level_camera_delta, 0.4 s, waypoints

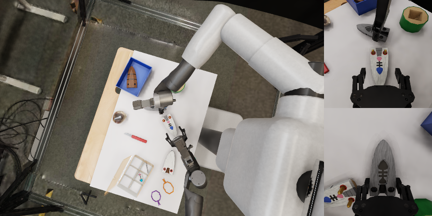R -21 888 67, -9 100 -2, -16 0 99, 58. L 54 831 -73, -36 63 69, 89 -1 46, 68. Camera 927, -1 100 6, 100 1 0

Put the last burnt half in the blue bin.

R500482500500499499459 L480498477500500500460
